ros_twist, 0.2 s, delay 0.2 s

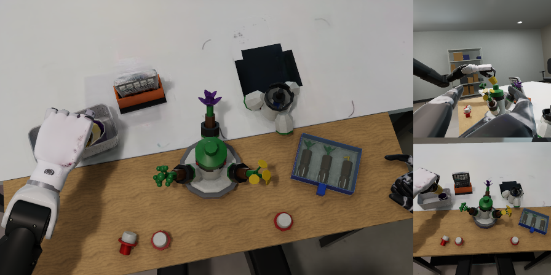R 342 -287 228, 23 91 33, 97 -21 -11, 63, tips 1 83 170, 0 160 180, -12 94 122, -29 102 125, -46 105 121. L 539 237 193, 56 -8 -82, 68 -52 52, 1, tips -2 114 155, -2 145 159, 11 110 106, 31 106 108, 49 108 108. Camera 181 63 1005, 34 -5 -94, -15 -99 0

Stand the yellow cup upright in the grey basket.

right_twist: {linear: {x: 0.000, y: -0.001, z: -0.003}, angular: {x: 0.00, y: 0.00, z: 0.00}}
right_gripper: {position: 0.068}
right_thumb: {thumb_x: 0.000, thumb_y: 0.000, thumb_z: 0.000}
right_index: {index_x: 0.000, index_y: 0.000, index_z: 0.000}
right_middle: {middle_x: 0.000, middle_y: 0.000, middle_z: 0.000}
right_ring: {ring_x: 0.000, ring_y: 0.000, ring_z: 0.000}
right_little: {little_x: 0.000, little_y: 0.000, little_z: 0.000}
left_twist: {linear: {x: 0.050, y: 0.109, z: -0.084}, angular: {x: 0.15, y: 0.57, z: 0.33}}
left_gripper: {position: 0.000}
left_thumb: {thumb_x: 0.000, thumb_y: 0.000, thumb_z: 0.000}
left_index: {index_x: 0.000, index_y: 0.000, index_z: 0.000}
left_middle: {middle_x: 0.000, middle_y: 0.000, middle_z: 0.000}
left_ring: {ring_x: 0.000, ring_y: 0.000, ring_z: 0.000}
left_little: {little_x: 0.000, little_y: 0.000, little_z: 0.000}
